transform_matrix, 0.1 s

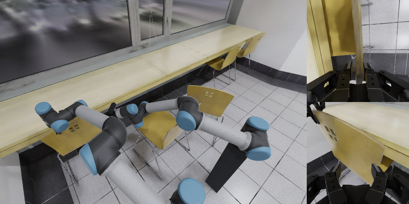R 776 387 57, 63 61 -48, 70 -72 0, 60. L 850 682 69, 24 3 -97, -97 7 -24, 20. Camera -70 564 941, 58 -46 -68, -62 -78 0
right matrix: 0.351 0.695 0.627 0.776 0.335 -0.719 0.609 0.387 0.875 -0.004 -0.485 0.057; gripper: 0.060
left matrix: -0.060 -0.968 0.245 0.850 -0.997 0.068 0.026 0.682 -0.042 -0.243 -0.969 0.069; gripper: 0.020

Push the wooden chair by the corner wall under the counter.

right matrix: 0.349 0.695 0.629 0.777 0.334 -0.719 0.609 0.378 0.876 -0.002 -0.482 0.068
left matrix: -0.072 -0.964 0.254 0.864 -0.996 0.081 0.022 0.677 -0.042 -0.252 -0.967 0.075
